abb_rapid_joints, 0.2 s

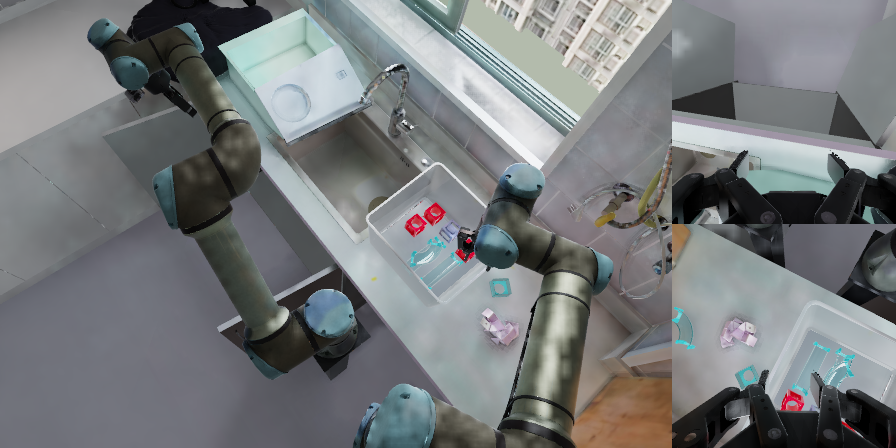R joints 115 -89 101 -96 -94 -1, 364 89 939, -8 -11 -99, -46 89 -6, 52. L joints 175 -42 41 -81 -110 82, 36 976 898, 33 -18 -93, -5 98 -20, 88. Camera -132 8 1928, 26 34 -91, 80 -60 0
T_ROB_R: MoveAbsJ [115.4,-89.0,101.3,-95.9,-94.3,-0.7], vmax, fine, tool0;
T_ROB_R: g_MoveTo 51.7;
T_ROB_L: MoveAbsJ [174.5,-41.9,41.4,-80.8,-110.4,81.8], vmax, fine, tool0;
T_ROB_L: g_MoveTo 87.6;

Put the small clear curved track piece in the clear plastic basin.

T_ROB_R: MoveAbsJ [112.1,-88.3,102.7,-97.7,-95.3,-6.4], vmax, fine, tool0;
T_ROB_R: g_MoveTo 51.0;
